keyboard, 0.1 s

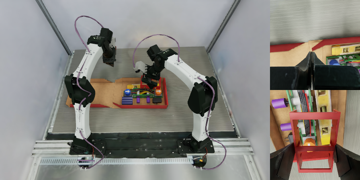R 88 722 478, -40 92 6, 12 -2 99, 71. L -154 688 596, 11 90 43, 99 -9 -7, 0. Camera 853, -1 87 50, 100 2 0

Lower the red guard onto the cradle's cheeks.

R> a5 f3 s3 x42
